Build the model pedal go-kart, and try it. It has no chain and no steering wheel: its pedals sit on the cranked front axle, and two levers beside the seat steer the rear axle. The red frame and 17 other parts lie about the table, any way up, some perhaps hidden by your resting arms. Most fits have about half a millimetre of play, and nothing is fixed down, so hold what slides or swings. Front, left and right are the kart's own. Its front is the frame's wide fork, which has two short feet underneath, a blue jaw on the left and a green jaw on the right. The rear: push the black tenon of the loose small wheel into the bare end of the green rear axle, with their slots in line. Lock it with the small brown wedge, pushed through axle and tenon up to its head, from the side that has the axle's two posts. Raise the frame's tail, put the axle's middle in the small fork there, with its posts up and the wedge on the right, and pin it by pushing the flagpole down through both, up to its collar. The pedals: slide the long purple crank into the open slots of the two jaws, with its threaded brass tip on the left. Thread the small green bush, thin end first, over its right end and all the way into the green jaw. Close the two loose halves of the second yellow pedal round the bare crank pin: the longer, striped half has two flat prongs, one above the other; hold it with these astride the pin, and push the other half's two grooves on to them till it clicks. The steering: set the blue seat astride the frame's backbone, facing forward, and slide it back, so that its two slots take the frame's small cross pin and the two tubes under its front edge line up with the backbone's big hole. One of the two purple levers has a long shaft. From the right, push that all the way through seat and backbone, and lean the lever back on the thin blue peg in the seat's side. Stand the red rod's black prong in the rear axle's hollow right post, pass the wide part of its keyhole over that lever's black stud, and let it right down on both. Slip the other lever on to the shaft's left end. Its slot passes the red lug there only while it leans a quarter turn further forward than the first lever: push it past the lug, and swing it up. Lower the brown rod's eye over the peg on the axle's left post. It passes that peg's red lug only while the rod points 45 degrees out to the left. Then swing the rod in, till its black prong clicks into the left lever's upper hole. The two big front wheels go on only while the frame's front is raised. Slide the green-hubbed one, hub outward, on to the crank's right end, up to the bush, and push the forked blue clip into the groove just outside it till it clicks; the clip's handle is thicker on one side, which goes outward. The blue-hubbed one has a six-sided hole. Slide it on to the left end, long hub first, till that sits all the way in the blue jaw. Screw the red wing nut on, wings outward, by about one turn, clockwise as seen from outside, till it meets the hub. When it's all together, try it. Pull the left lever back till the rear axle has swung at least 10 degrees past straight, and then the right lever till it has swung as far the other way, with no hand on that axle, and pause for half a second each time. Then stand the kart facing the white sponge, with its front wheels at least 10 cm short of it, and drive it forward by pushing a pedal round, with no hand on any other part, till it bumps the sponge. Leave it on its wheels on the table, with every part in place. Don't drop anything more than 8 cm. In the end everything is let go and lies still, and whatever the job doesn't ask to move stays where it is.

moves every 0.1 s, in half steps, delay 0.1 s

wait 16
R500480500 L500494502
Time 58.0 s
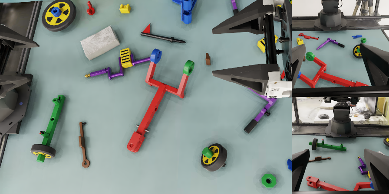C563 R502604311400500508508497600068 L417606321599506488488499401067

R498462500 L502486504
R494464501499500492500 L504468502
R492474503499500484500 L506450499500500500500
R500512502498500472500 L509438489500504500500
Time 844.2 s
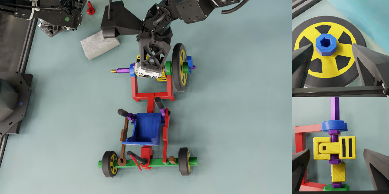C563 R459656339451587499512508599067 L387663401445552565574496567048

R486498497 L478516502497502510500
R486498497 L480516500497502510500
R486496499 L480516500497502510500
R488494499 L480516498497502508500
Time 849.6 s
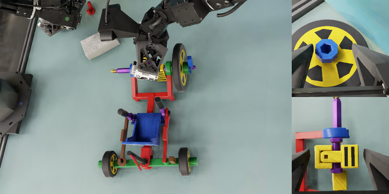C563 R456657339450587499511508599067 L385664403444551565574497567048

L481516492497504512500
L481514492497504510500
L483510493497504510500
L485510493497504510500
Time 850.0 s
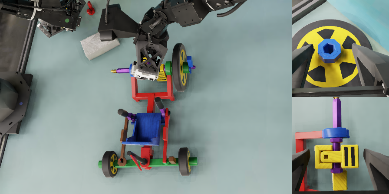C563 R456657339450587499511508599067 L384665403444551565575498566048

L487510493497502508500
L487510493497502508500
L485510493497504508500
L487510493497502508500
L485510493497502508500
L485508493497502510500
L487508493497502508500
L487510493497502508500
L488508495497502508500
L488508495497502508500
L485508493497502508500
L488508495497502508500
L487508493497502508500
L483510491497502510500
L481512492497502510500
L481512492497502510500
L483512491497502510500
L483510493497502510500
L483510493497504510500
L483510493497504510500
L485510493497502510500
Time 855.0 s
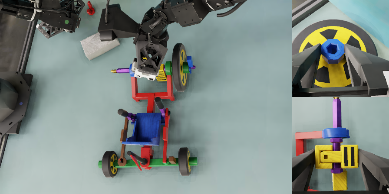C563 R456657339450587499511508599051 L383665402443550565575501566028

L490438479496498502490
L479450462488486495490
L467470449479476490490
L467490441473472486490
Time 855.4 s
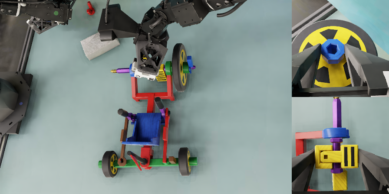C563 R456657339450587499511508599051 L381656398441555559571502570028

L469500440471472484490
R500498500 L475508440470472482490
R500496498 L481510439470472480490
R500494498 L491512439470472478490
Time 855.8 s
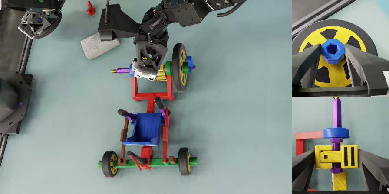C563 R456657339450587499511508599051 L378656388440571538559506581028

R500492498 L497510440470474478490
R500490496 L503508442470476476490
R500486498 L509506441472478474490
R500484498 L515504440472478472490
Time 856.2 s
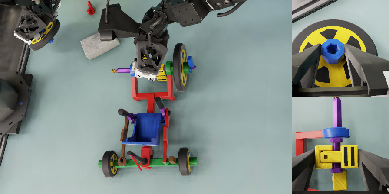C563 R457657339451587499511508599051 L379656378448584515547513588028

R498484498 L519504438470478473490
R498484498 L523504440470478475490
R496482496 L525502440470478473490
R496480496 L529502441470480473490
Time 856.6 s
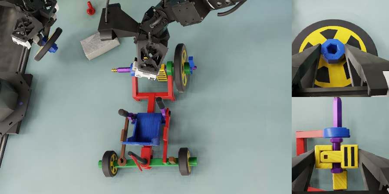C563 R457657338451587499512508599051 L383656368464593494537520591028

R494478497 L531500443470478473490
R494478497 L533500441470478475490
R492476497 L535500443468478475490
R492474499 L535500445468478475490
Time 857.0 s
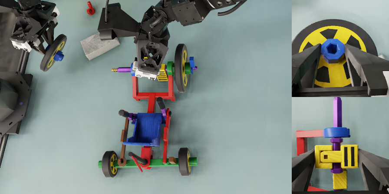C563 R458656338452588499512508599051 L390655359484595474530530591028

R492474497 L538500447468476475490
R494476497 L538502449466476477490
R492478497 L536504451464474479490
R492480499 L534508455464472481490
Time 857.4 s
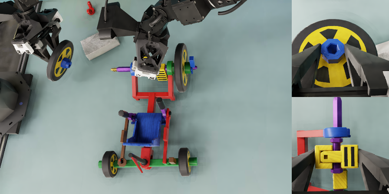C563 R458655338452588499512508599051 L397653351504590456524542588028

R492480499 L532512455463472485490
R492482499 L533512459463470487490
R492482499 L533512465463468487490
R492482499 L534512471465466489490
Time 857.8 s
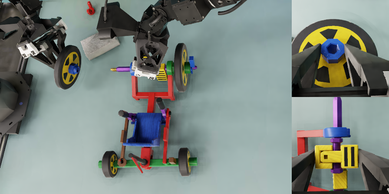C563 R458655338452588499512508599051 L404654344522578442516556581028

R492482499 L536512477467466489490
R492482499 L535516483473474492490
R494486499 L529518487482482496490
R498490498 L523518490486486499490
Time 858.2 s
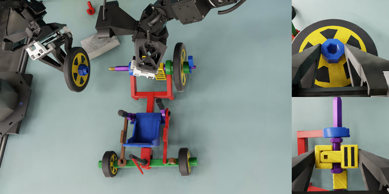C563 R457654338451587499511508599051 L410655342538566436508567574028

R498494500 L517516488488490501490
R498496498 L509514487490494503490
L507514485492498503490
L509516485494500503490
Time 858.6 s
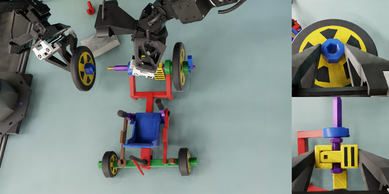C563 R457653338451587499511508599051 L413656342543563436505570572028

L511518487
L513516487
L509512489
L507508491
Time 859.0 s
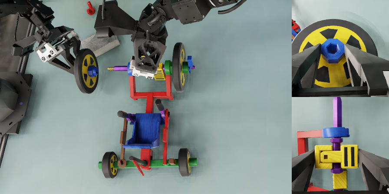C563 R457653337451587499511508599051 L415658341543563435504570571028

L503506494
L503506494
L501506494
L501506494
L501506494
L501506494
L501506494
L503502494
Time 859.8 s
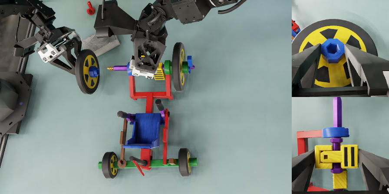C563 R457653338450587499511508599051 L415658341543563435504571571028

L502502496
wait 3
L504498500
L508498501
L510498501
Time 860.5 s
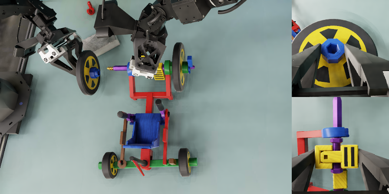C563 R457653338450587499511508599051 L416659340542562434504571570028

L510496501
L510498501500502500490
L510496501
L510498501
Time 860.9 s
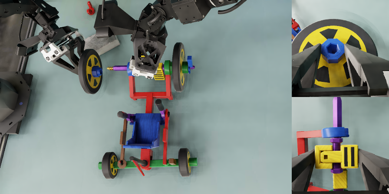C563 R457653338450587499511508599051 L418658341542563434505571571028

L508498501
L510496501
L510496501
L510496501
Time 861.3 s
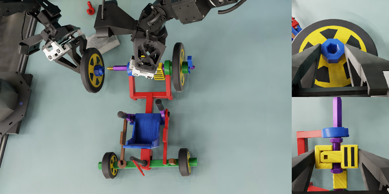C563 R457653338450587499511508599051 L419658341542563434506570571028

L508498501
L508498501
L510496501
L506496501
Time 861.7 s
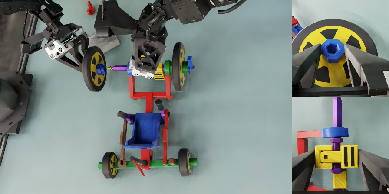C563 R457653338450587499511508599051 L421657342542563434506570571028

L504498500
hold
hold
hold
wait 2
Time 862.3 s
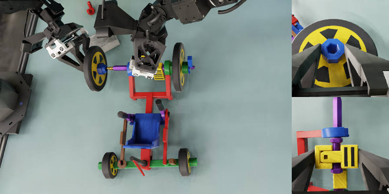C563 R457653338450587499511508599051 L422657342542563434505571571028

L502498500
L504498500502500502490
L504498500
hold
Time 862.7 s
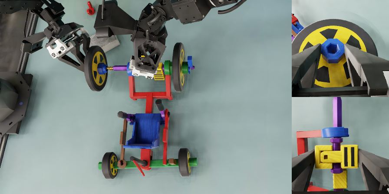C563 R457653338450587499511508599051 L422657342542563434505571570028

hold
hold
hold
hold
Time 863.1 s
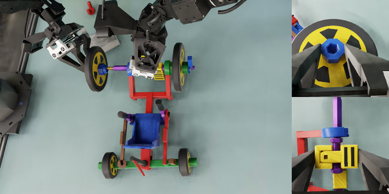C563 R457653338450587499511508599051 L422657342541563434505570571028

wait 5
L502498502
L504500502
L506500499
L506500497
L506500497
L506502497
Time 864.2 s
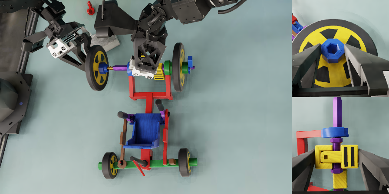C563 R457653338450587499511508599051 L423656342541564435505570571028

L512502497
L516504497
L518504496
L518504498
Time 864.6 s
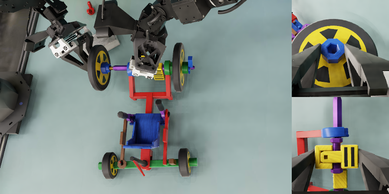C563 R457653338450587499511508599051 L425656342541564435505570572028

L518504496
L518506496
L518504496
L518504496
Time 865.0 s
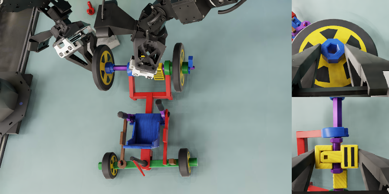C563 R457653338450587499511508599051 L428656341541564435505570572028

L512504497
L508504497
L504502498
L504502498
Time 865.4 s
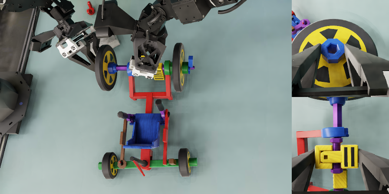C563 R457653338450587499511508599051 L429657341541564435505570572028

hold
hold
hold
hold
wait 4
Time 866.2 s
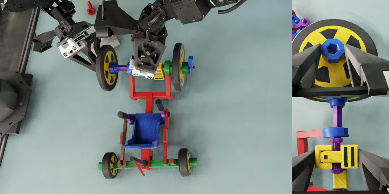C563 R457653338450587499511508599051 L430657341541563435505570571028

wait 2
L504502500
L510500499
L514500499
L516502499
L516502499498502500490
L518500498
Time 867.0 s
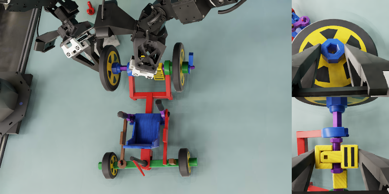C563 R457653338450587499511508599051 L432657341541563434505570571028

L516500499
L516498499
L516500499
L518498498
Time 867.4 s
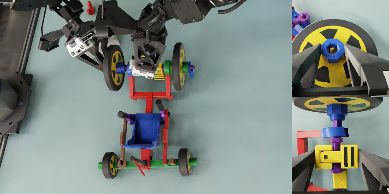C563 R457653338450587499511508599051 L435657340541563433505571570028

L512500499
L506500499
hold
hold
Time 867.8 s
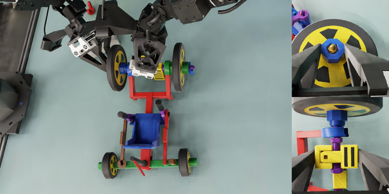C563 R457653338450587499511508599051 L437657340541563434505571570028

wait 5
L500500498
R502500500500498500490 L498500496500498500490
L498500496500496500490
R502502500500496500490 L497500494
R500502498 L496500494498496502490
R502502496500496498490 L494498495500496502490
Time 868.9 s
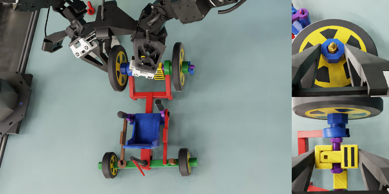C563 R456653337450587498510507599051 L438657340542563434505571570028

L494498497
L492498497
L494498497
L498498498
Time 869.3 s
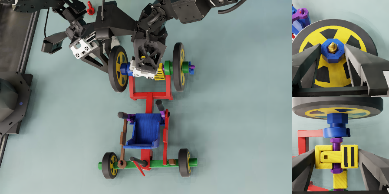C563 R457653337451587498509508599051 L438657339542563435503571570028

L498498498
L500498498
L502498500
L504500500
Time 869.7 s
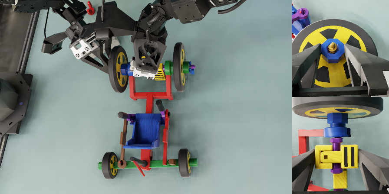C563 R457653337451587497508508599051 L438657339542563435503571570028

L504500500
L506500499
L506500499
L506500501
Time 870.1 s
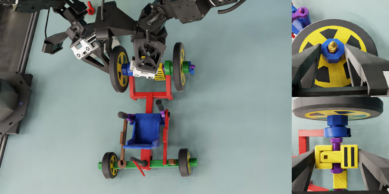C563 R457653337451587497508507599051 L438657339542563435503571570028

L504500500
hold
hold
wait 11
L502500500500500498514
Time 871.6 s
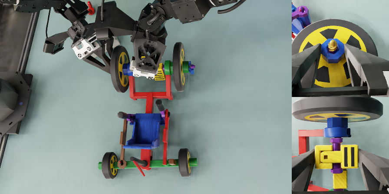C563 R457652337451587498508507599051 L439657339542563435503571570028

L500500500500500500511
L499496506500500500508
L495492510
L493488515
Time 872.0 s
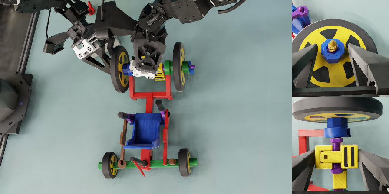C563 R457652337451587498508507599051 L439657339542563435503571570037

L491486517
L486480525
L483472532
L481466534
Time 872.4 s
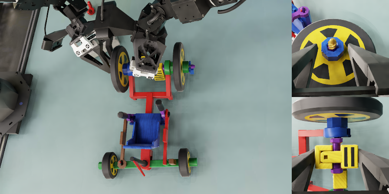C563 R457652337451587498508507599051 L438656340541563434503572570037

L481466534
L486476525
L491484517
L495490508
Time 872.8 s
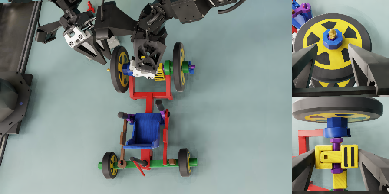C563 R457653337451587498508507599051 L436652344541563434503571570037

L497490506
L497492508
L497492506
L497492508
L497492508
L497492508
L497492508
L497490506
L499494506
L498496504
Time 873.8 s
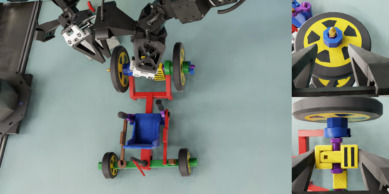C563 R457652337451587498508507599051 L435651345542563434503571570037

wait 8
L493490511
L488480521502502498500
L483484532510508495500
L477496534518514494500
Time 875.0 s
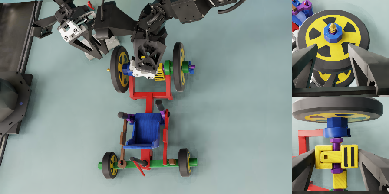C563 R457652337451587498508507599051 L434649348542563435504570571037

L477508532525522492500
L477516532529526491500
L479518532529528491500
L479520536531528491500
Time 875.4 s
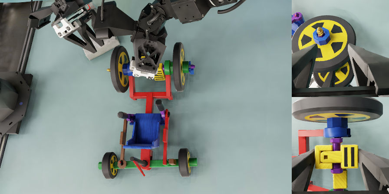C563 R457652337451587498508507599051 L430650353537571440517559579037

L479520538531528491500
L479520538531528491500
L479518538530530493500
L479518540530532493500
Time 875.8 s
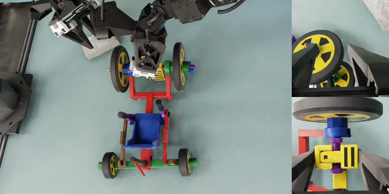C563 R457652337451587498508507599051 L426653359531579447534542584037

L479516540528530494500
L481516538526528496500
L483514534522524496500
L486512529520522498500
